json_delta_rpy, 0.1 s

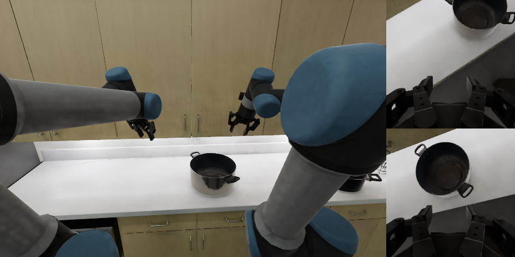R 459 -216 472, 41 8 -91, -28 -93 -22, 52. L 456 206 473, 34 -21 -92, -60 -80 -4, 53. Camera -293 102 784, 93 -13 -36, -14 -99 0

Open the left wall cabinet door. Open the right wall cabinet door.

{"right": {"position": {"x": 22.3, "y": 14.6, "z": -2.7}, "rotation": {"roll": -0.6, "pitch": -4.9, "yaw": 3.8}, "grip": 0.42}, "left": {"position": {"x": 22.4, "y": -16.8, "z": -2.8}, "rotation": {"roll": -2.4, "pitch": -3.5, "yaw": 0.6}, "grip": 0.43}}
